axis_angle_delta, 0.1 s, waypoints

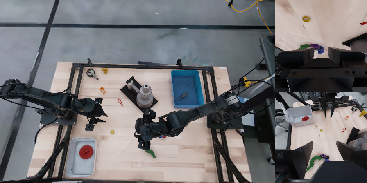R -118 22 199, 13 63 -77, 98 -19 0, 63. L -44 207 113, -13 -69 -72, 99 -17 -1, 27. Camera -297 23 1031, 42 1 -91, 3 -100 1

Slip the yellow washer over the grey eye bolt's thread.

right position: 0.0 0.0 0.0; rotation: -0.10 -0.79 -0.61 0.6; gripper: 6.2
left position: -0.6 -0.4 -0.5; rotation: 0.91 0.27 0.33 6.1; gripper: 2.7
